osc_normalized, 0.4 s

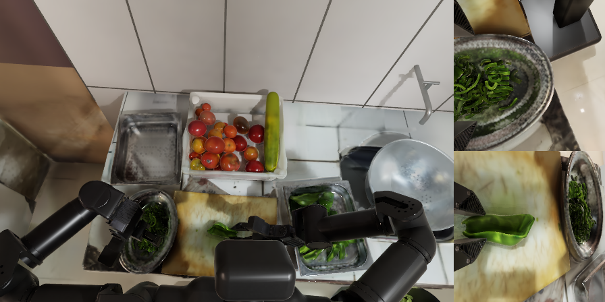R 268 18 41, 13 71 -69, 98 -17 0, 30. L 215 337 116, 0 0 -100, 34 94 0, 103. Camera 4 47 1186, 48 2 -88, 7 -100 2

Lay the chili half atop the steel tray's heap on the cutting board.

[0.001, 0.004, -0.038, 0.000, 0.000, 0.000, 0.54, 0.000, 0.000, 0.000, 0.000, 0.000, 0.000, -1.00]
